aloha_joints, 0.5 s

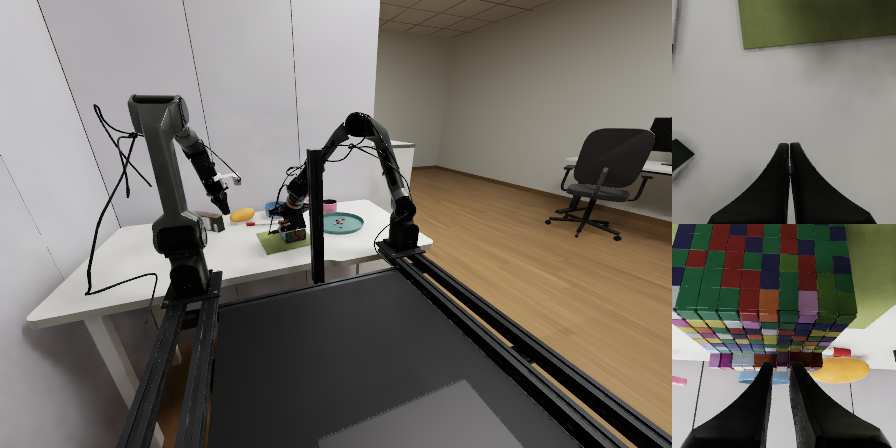R joints 67 115 -57 -80 41 -55, 290 6 83, 71 8 -70, -12 99 -1, 12. L joints -4 101 -65 -16 60 90, 314 219 135, 0 -26 -97, -100 -5 2, 0. Camera -613 165 442, 85 -34 -39, -37 -93 0
[-0.061, 1.767, -1.137, -0.284, 1.044, 1.563, 0.00, 1.161, 2.005, -0.996, -1.399, 0.717, -0.960, 0.12]

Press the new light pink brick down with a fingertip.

[-0.061, 1.767, -1.137, -0.284, 1.044, 1.563, 0.00, 1.191, 1.924, -0.999, -1.282, 0.758, -1.076, 0.11]
